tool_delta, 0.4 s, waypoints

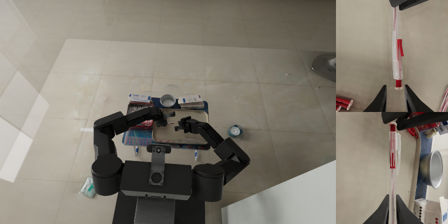R 96 1189 647, -54 64 54, -14 -71 69, 8. L -8 1191 635, 33 94 7, 19 0 -98, 22. Camera 1248, 1 85 52, 100 -1 0

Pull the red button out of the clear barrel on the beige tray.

R501500499500500501497 L503502501499501502501
